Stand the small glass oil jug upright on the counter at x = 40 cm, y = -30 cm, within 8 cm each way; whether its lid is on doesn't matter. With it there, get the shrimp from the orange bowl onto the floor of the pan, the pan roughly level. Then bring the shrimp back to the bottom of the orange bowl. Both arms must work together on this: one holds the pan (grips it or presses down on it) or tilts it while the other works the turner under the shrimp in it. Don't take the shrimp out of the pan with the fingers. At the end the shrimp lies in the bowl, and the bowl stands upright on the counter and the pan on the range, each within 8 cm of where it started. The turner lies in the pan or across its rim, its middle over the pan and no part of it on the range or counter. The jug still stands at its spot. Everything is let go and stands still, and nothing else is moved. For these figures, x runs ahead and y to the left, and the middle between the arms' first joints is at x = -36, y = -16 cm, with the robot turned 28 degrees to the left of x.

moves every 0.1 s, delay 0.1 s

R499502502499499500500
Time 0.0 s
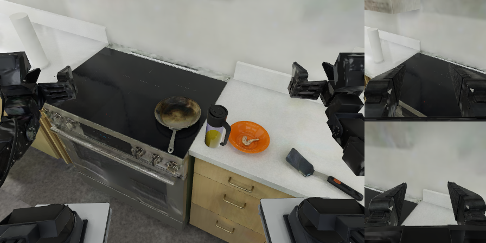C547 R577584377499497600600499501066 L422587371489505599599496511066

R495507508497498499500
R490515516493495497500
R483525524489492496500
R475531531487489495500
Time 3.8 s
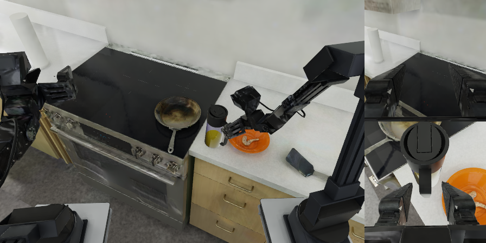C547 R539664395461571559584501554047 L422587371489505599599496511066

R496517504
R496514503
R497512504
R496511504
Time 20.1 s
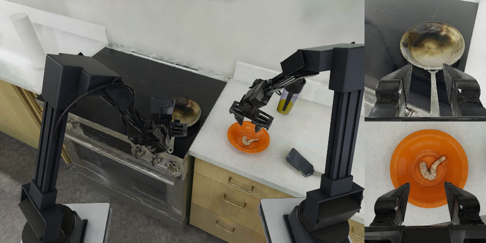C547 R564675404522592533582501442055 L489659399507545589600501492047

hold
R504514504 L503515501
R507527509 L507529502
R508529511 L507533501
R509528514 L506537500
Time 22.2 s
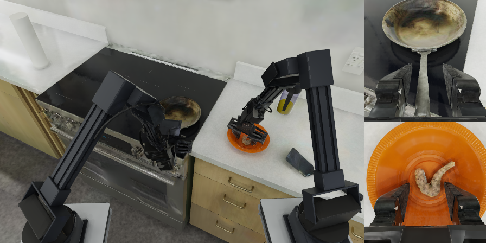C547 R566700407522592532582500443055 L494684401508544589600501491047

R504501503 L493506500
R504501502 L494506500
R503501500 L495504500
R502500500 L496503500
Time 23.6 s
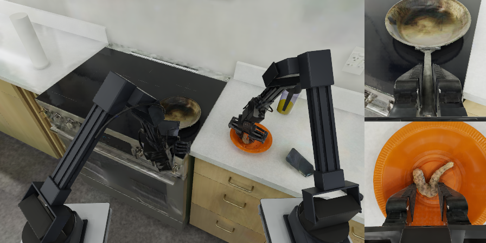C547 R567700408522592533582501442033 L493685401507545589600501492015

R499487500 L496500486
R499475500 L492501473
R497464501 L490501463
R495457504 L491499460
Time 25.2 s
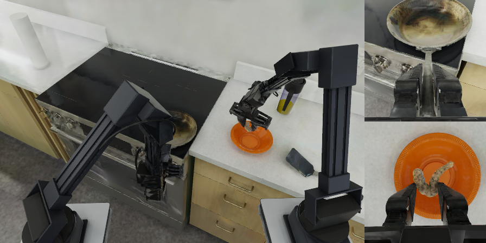C547 R566681409523592531581500442032 L486685377506544589600501492015

R499497502 L497500492
L498500495
L499500497
L499500497
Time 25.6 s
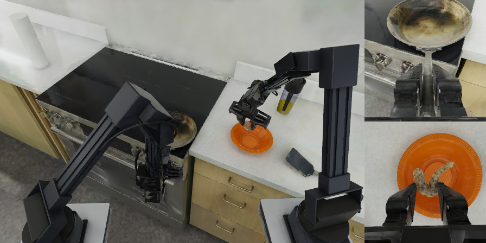C547 R565680409522592532581500442032 L486685376507544589600501492015

L499500498
L498500498
L499500499
hold
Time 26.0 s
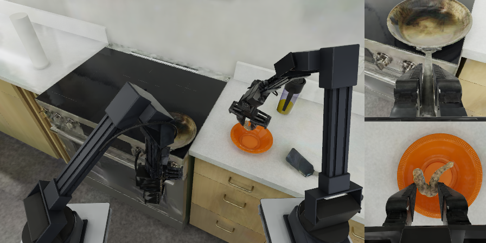C547 R565680410522592532581500442032 L486685375506544589600501492015

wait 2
R486495502500492500490
R472490503500484500490
R472491503500486500490
R468491504500485500490
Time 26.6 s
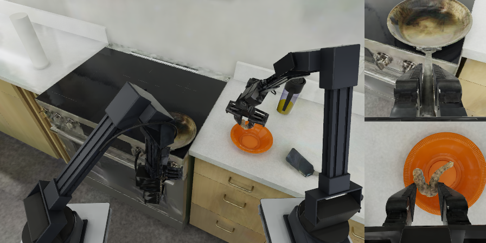C547 R560678410519592534587500451032 L486685375506544589600501492015

R465491505500482500490
R473493504500486501490
R469494504501485501490
R465495505501482501490
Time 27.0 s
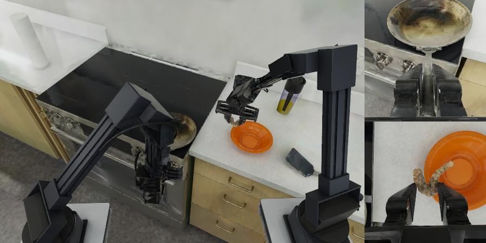C547 R550676411512592537595500469032 L486685375506544589600501492015

R472496505501487501490
R468498504501486501490
R465500505500482501490
R457503505500478501490
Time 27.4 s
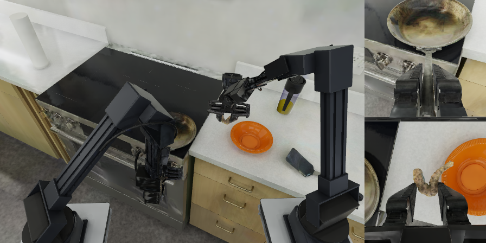C547 R540674412505592539599500489032 L486685375506544589600501492015

R454506503499478501490
R454508502499478501490
R455508503499478501490
R455507504499478501490
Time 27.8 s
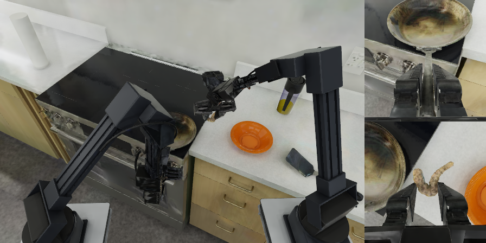C547 R525674414493592539598500518032 L486685375506544589600501492015

R455507503499479501490
R454507503499479501490
R454508502499478501490
R454507503499478501490
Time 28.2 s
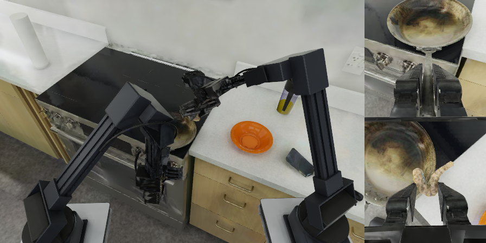C547 R510675416482592536589500546032 L486685375506544589600501492015

R455507503498479501490
R454506502498479501490
R454507502498479501490
R455513501499479501490
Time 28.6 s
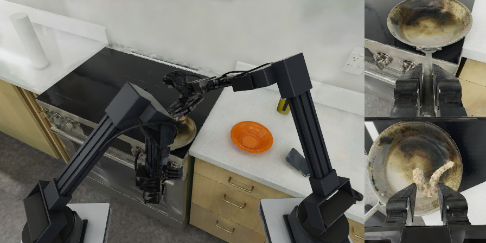C547 R495676417473592528572500569032 L486685375506544589600501492015

R457519501499480501490
R471516500499487501490
R484524499499494501490
R491530500
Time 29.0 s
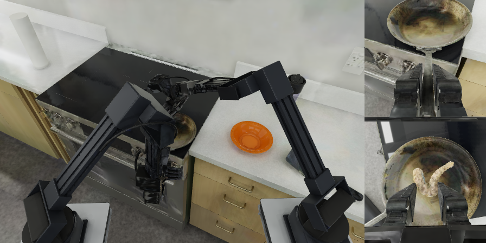C547 R483680417468592522556500583032 L486685375506544589600501492015

R494530500
R495526500
R495522500
R496520499
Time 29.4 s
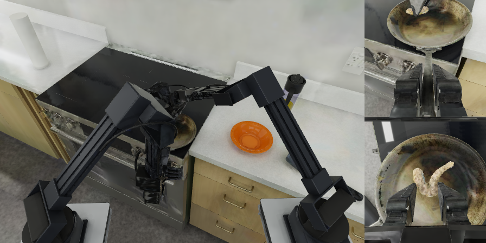C547 R482689417468592521555500583032 L486685375506544589600501492015

R496517499
R496514500
R496512500
R497512499
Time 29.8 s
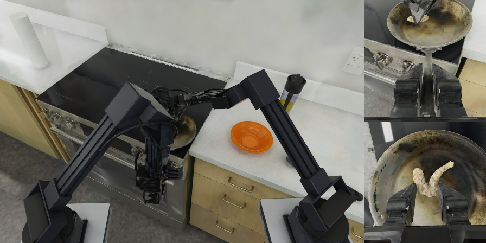C547 R482694417468592521555500583032 L486685375506544589600501492015

R497511499
R497511500
R496509500
R497506500
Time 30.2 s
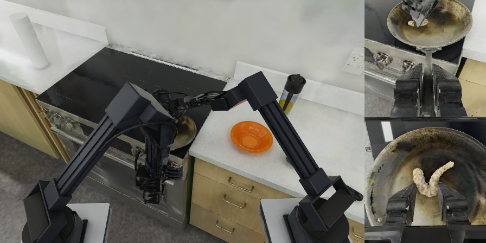C547 R482697417468592521555501583032 L486685375506544589600501492015

R497504499
R497503500
R497504499
R497503499
R498502499
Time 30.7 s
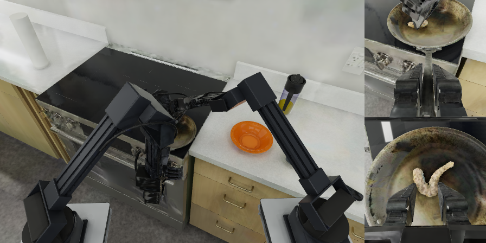C547 R482698417467592521555501583032 L486685375506544589600501492015

R498500500
R498501499
hold
hold
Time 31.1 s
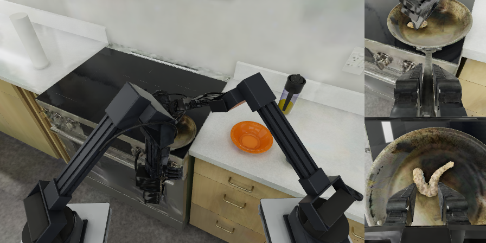C547 R481698417467592521555501583032 L486685375506544589600501492015

hold
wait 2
R500500500500499500518
R500500500500499500518
R500500500500500500515
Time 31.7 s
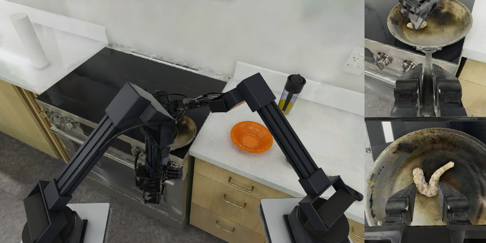C547 R481698417467592521555501584040 L486685375506544589600501492015

hold
hold
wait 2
R501486499
R500471500
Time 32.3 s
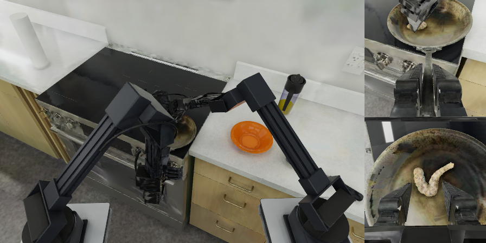C547 R481698417467592521555501584049 L486685375506544589600501492015

R503457499
R505446501
R515442499
R524439498
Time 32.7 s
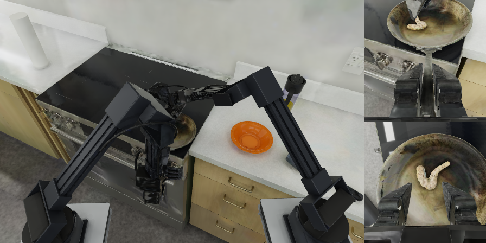C547 R482687416467592520554501584049 L486685375506544589600501492015

R531438498
R535439500
R525459500
R514478500
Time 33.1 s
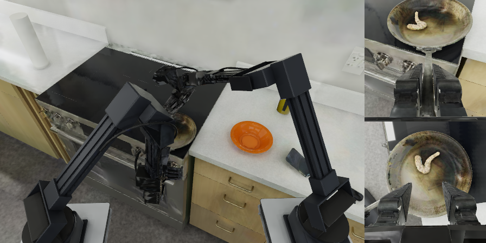C547 R490668415467592520554501584049 L486685375506544589600501492015

R507493499
R504495499
R503495500
R503495500
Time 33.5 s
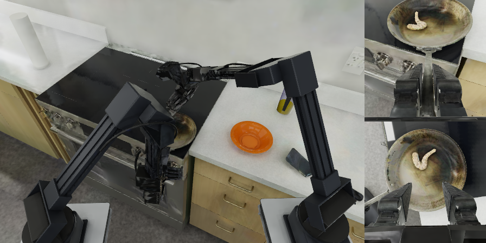C547 R492665415467592520555501584049 L486685375506544589600501492015

R503495501
R502497501
R501499501
hold
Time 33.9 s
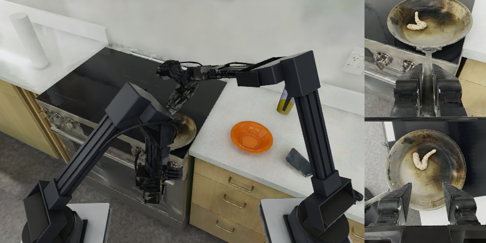C547 R492664415467592521554501584049 L486685375506544589600501492015

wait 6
R506500502
R523500507500500498500
R550499514500501495500
R577498520501501493500
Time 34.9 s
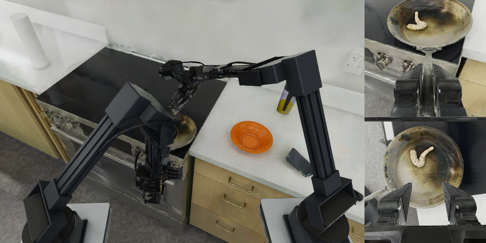C547 R496664416468593520554500584049 L486685375506544589600501492015

R603498520500502491500
R621498513499502490500
R635498501498502488500
R643498486496502488500
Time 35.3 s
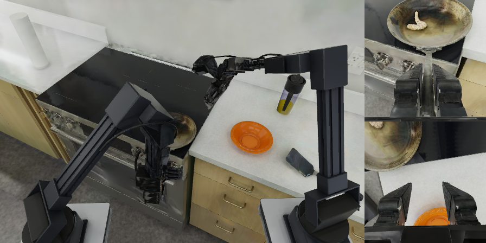C547 R532663424478595521554493584049 L486685375506544589600501492015

R643497469494502489500
R639498451493501490500
R629499436492501492500
R615500424490501494500
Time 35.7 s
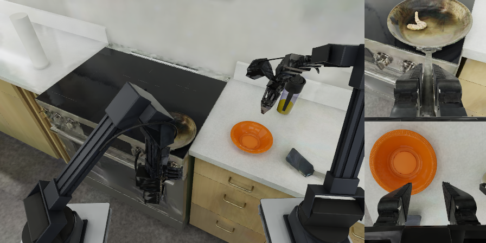C547 R583661414492598517553490584049 L486685375506544589600501492015

R598501415489501496500
R579501412490501497500
R562501414491501499500
R545502421491500501500
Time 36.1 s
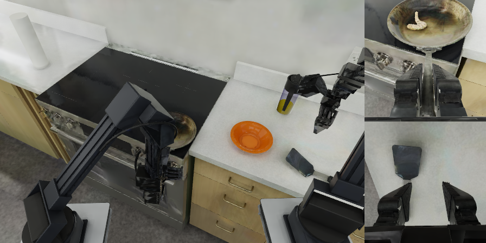C547 R618658388498600508552494585049 L486685375506544589600501492015

R531504432492500502500
R519505447494501502500
R508506465495500502500
R501506481496500502500
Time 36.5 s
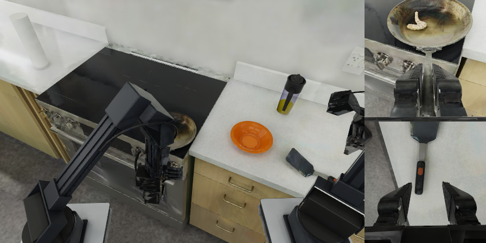C547 R631657367499600503553498585049 L486685375506544589600501492015

R497507490497500503500
R497507494497500502500
R496507495497500502500
R496507495497500502500
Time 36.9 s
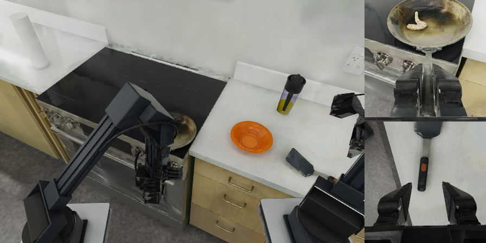C547 R632657365499600502552499585049 L486685375506544589600501492015

R496507495497500502500
R497507496498500502500
R497506497
R499504498
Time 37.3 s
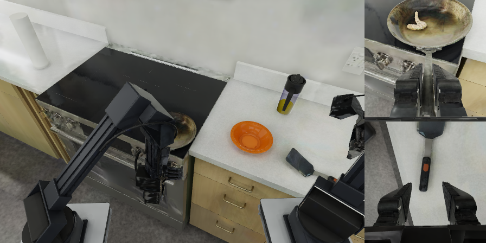C547 R631658364498600500552501585049 L486685375506544589600501492015

R499503499
hold
hold
hold
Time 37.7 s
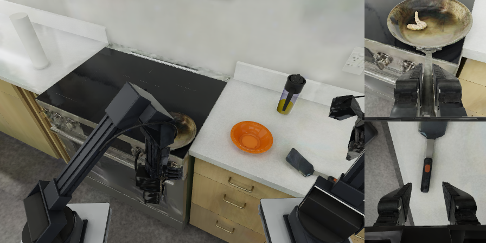C547 R631659364497600499552502585049 L486685375506544589600501492015

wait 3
R504510497505501506500
R508521494509502512500
R512527491512505516500
R512527492513507517500
R513526494513507517500
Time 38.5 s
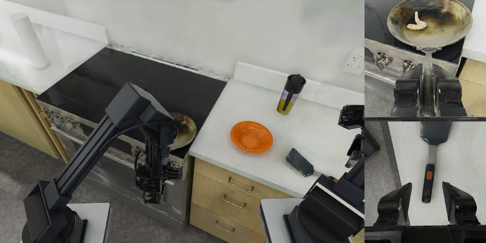C547 R632667361482598509552502585049 L485685375506544589600501492015

R514526496513506516500
R514526496514505517500
R515525496514505517500
R515524495514506517500
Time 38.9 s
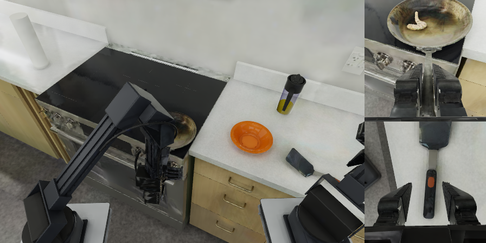C547 R636677358462589524556502583049 L485685375506544589600501492015

R514525495513505517500
R513526495512504515500
R512525496511504513500
R509518498508503509500
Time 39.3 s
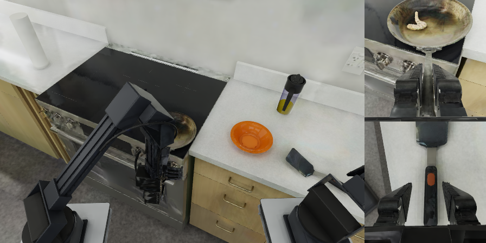C547 R639687356446575538560503580049 L485685375506544589600501492015

R507515500505502506500
R505513501504501503500
R505512501503500501500
R505506501
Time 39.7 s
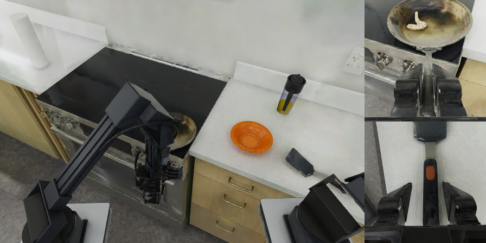C547 R640694355441568544562503579049 L485685375506544589600501492015

R504504501
R504504502
R504505502
R504506502
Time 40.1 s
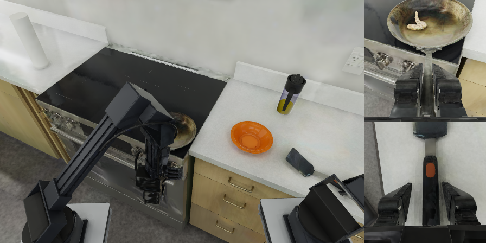C547 R640697355441567544562503579049 L485685375506544589600501492015

R504506502
R503505502
R503502502
R504499502
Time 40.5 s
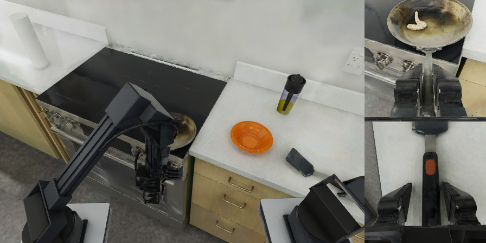C547 R640699355441567544562503579049 L485685375506544589600501492015

R504499502
R504499502
R503499502
R503499502
R502499501
R502499501
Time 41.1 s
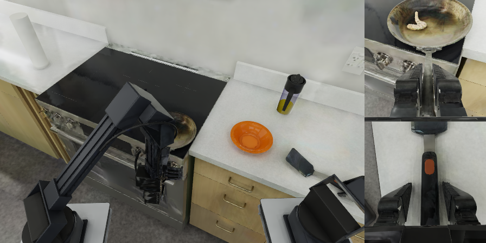C547 R641699356441567545562502579049 L485685375506544589600501492015

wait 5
R501499500500500500460
R501499500500500500460
R500500500500500500465
R500500500500500500474
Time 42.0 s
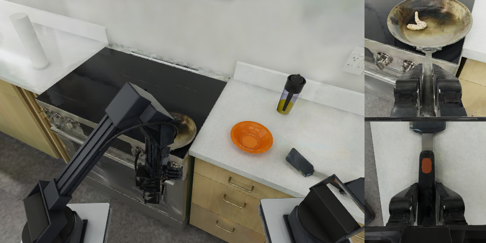C547 R641700356441568545562502578026 L485685375506544589600501492015

R499499500500500500474
R499499500500500500474
R499481500
R499463500
R500449500
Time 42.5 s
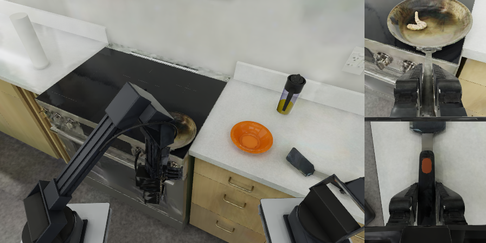C547 R642697356442568545562502578026 L485685375506544589600501492015

R498445499
R497445499
R497445499
R497464498
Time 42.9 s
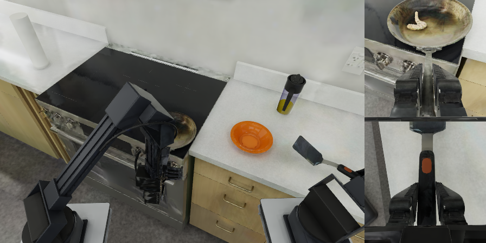C547 R642679357442568545562501579026 L485685375506544589600501492015

R498482498
R497495497
R498497498
R499497498
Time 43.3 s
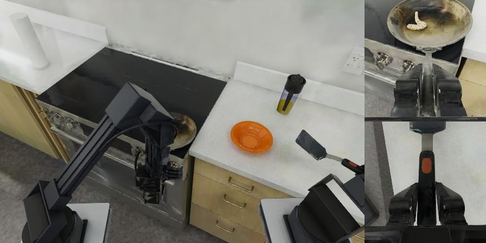C547 R642673357442568544561501579026 L485685375506544589600501492015

R499497498
R499497498
R499499499
R500499499
hold
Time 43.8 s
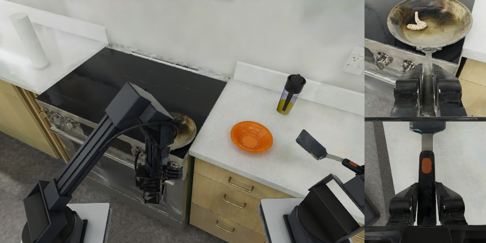C547 R641672356442568545562502579026 L485685375506544589600501492015

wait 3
R499500502
R496500506498498501490
R492499512495496501490
R486498521492493500490
R482497530491490498490
R479495536489488497490
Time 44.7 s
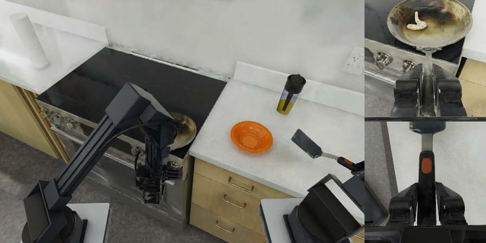C547 R637672359439569537559509580026 L485685375506544589600501492015

R475494539487487496490
R470493543486487494490
R465491546486486491490
R460490549487485489490
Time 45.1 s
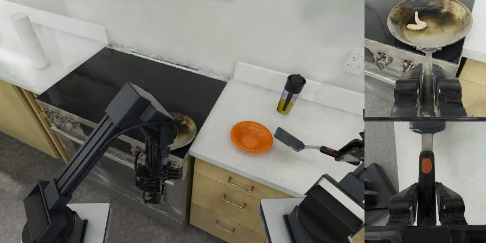C547 R627670371437576516549523584026 L485685375506544589600501492015

R454488550488485487490
R447486550489486486490
R442483549492487484490
R437481548494487483490
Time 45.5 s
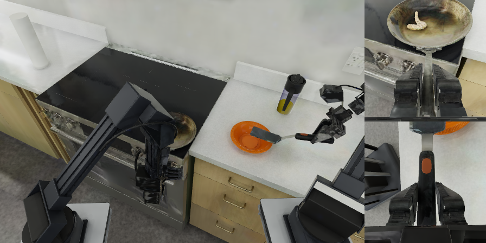C547 R609667386448585492540532586026 L485685375506544589600501492015

R432479546497488482490
R428477542500489482490
R424475538504489483490
R422474533506490484490
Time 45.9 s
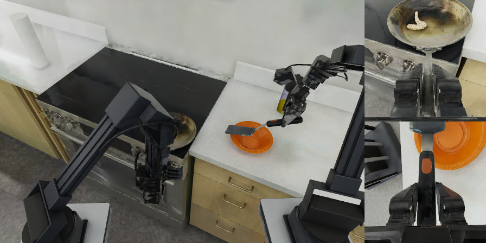C547 R584661398469593481537530588026 L485685375506544589600501492015

R421473527508491486490
R421472521510492488490
R424472517511493490490
R428473512511494493490
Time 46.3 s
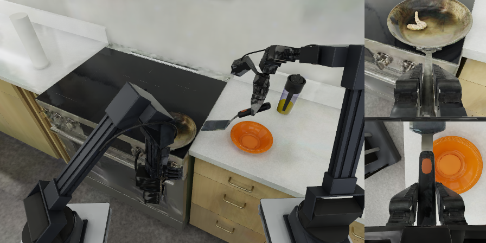C547 R558654403486598484534520592026 L485685375506544589600501492015

R434474508511495495490
R443476506511495496490
R451478505511496498490
R461481505509496499490
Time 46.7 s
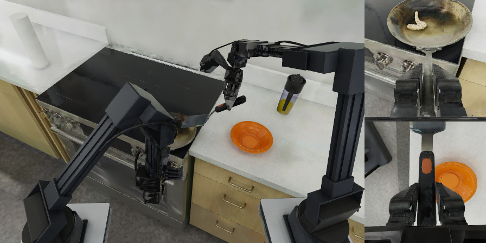C547 R537647403494600492532509594026 L485685375506544589600501492015

R473485506507497500490
R484489507505498501490
R491491508505499501490
R493491508504499501490
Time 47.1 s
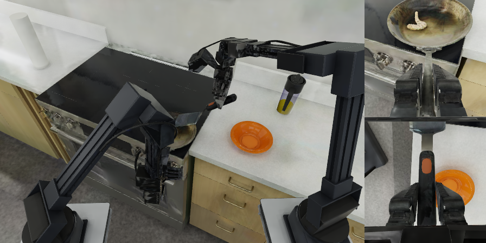C547 R531645402496600496530505595026 L485685375506544589600501492015

R492492508504499501490
R492493507504498502490
R492492507504498502490
R493494505503498501490
